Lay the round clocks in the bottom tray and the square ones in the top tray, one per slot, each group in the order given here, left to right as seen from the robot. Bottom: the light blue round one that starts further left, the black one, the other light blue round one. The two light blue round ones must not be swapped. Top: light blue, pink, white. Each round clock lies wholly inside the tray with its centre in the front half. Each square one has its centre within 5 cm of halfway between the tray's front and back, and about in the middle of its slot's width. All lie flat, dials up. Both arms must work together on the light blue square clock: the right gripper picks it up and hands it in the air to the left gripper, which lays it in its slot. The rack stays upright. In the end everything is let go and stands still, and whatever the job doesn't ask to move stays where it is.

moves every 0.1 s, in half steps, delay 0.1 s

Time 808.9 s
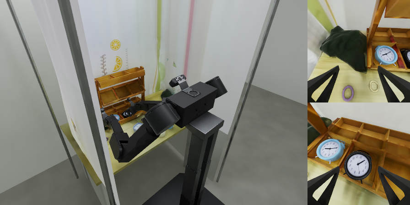C534 R447744569435565539553501585097e551695532 L403735524450561561577500563097e453704422

R584468422503486505500
R591478426503484503500
R599486432503484500500
R603496430503482497500
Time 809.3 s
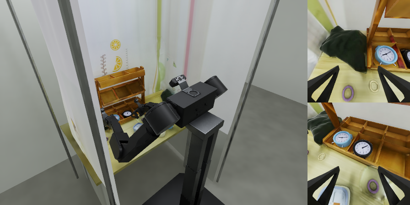C534 R461739557431563536548502588097e570703531 L403735524450561561577500563097e453704422

R603498430503482497500
R603498430501482496500
R603498428501482496500
R603498428501482496500
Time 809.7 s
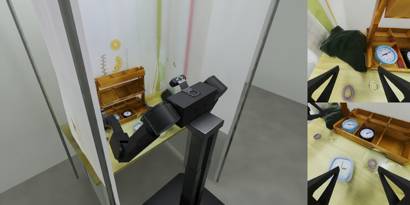C534 R479739544430565528539502592097e590706530 L403735524450561561577500563097e453704422

R604500426501482496500
R605500427501482496500
R603500428502482494500
R600500431502482494500
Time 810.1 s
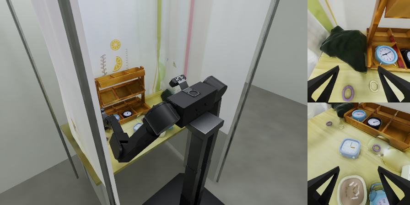C534 R500739530429568520528502596097e610703528 L403735524450561561577500563097e453704422

R574508442500486497500
R554520459500490494500
R521532479501494496500
R505540491
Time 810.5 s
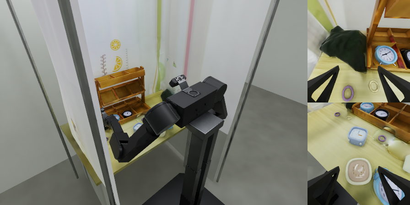C534 R511740521429569514522502598097e621700526 L403735524450561561577500563097e453704422

R506536500
R508526499
R504510493
R504508493
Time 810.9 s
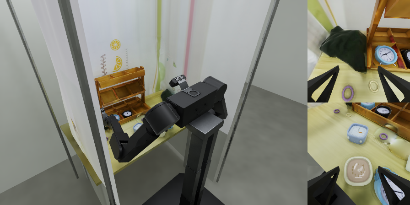C534 R511744521429569514520501598097e621700526 L403735524450561561577500563097e453704422

R504506493
R504506495
R504506495
R504506495
R504506495
R504506495
R504506495
R504506495
R503506497
R501504498
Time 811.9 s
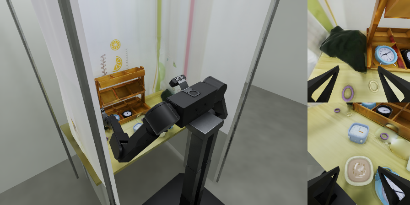C534 R511745521429569514520500598097e621700526 L403735524450561561577500563097e453704422

hold
hold
R500514500500498500500
R500526503500496500500
R498538506
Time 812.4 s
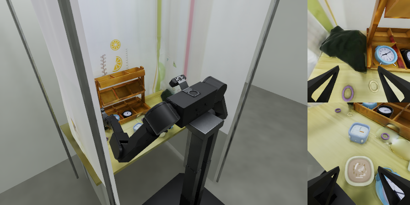C534 R511746520428569513518500598097e620700526 L403735524450561561577500563097e453704422

R492540506
R486536504
R486532504
R495526506
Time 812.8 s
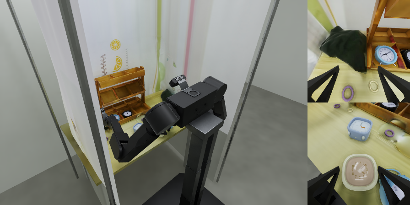C534 R509752521428568513518501598097e619702525 L403735524450561561577500563097e453704422

R503524505
R510522504498500493478
R511522502498500493478
R511522502498500493488
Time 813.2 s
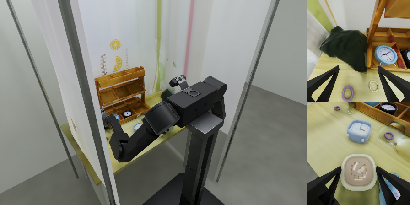C534 R507752521427567513518500598081e617702525 L403735524450561561577500563097e453704422

R511522499498500493500
R511522499498502493500
R513522501498502493500
R513522498498500493500
R513522498498500493500
R511522499498500493500
R511522499498500493500
R511500499498502493500
R511478499498502493500
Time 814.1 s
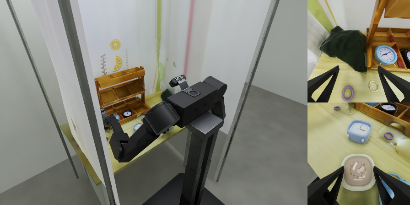C534 R507752522427567513517500598074e617702525 L403735524450561561577500563097e453704422

R507440498
R499404502500500506500
R479380519504506517500
R463374534509512523500
